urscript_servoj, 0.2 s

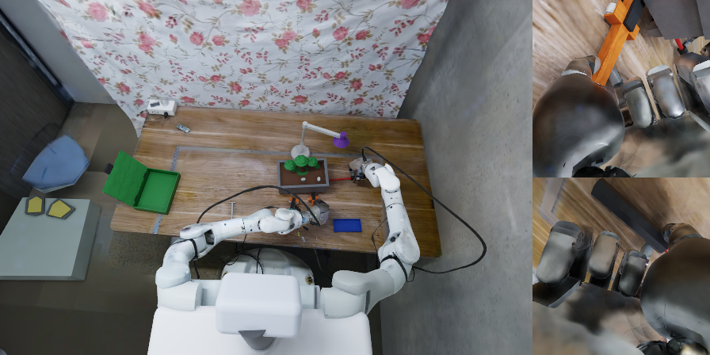R joints -19 -54 -40 -65 -43 19 32, 627 -402 23, -10 14 -99, -100 -2 10, 18, tips 32 -144 243, 32 -172 242, 29 -143 144, 51 -139 138, 63 -148 117. L joints 15 16 81 -91 100 -18 -25, 451 -216 14, 65 7 -76, 19 -98 8, 13, tips -40 157 226, -39 181 226, -14 157 133, 6 159 130, 24 168 117. Camera -83 -30 1392, 45 3 -89, 4 -100 -1
servoj([-0.3235, -0.9364, -0.7016, -1.1335, -0.7571, 0.3388, 0.5514]) # right
rq_move(206) # right
set_thumb([0.032, -0.144, 0.243]) # right
set_index([0.032, -0.172, 0.242]) # right
set_middle([0.029, -0.143, 0.144]) # right
set_ring([0.051, -0.139, 0.138]) # right
set_little([0.063, -0.148, 0.117]) # right
servoj([0.2664, 0.2794, 1.4056, -1.5832, 1.7472, -0.3144, -0.4283]) # left
rq_move(220) # left
set_thumb([-0.040, 0.157, 0.226]) # left
set_index([-0.039, 0.181, 0.226]) # left
set_middle([-0.014, 0.157, 0.133]) # left
set_ring([0.006, 0.159, 0.130]) # left
set_little([0.024, 0.168, 0.117]) # left

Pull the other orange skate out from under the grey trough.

servoj([-0.3293, -0.9382, -0.7043, -1.1295, -0.7605, 0.3327, 0.5527]) # right
rq_move(255) # right
set_little([0.063, -0.149, 0.117]) # right
servoj([0.2999, 0.2963, 1.4212, -1.6551, 1.7616, -0.2980, -0.4777]) # left
rq_move(255) # left
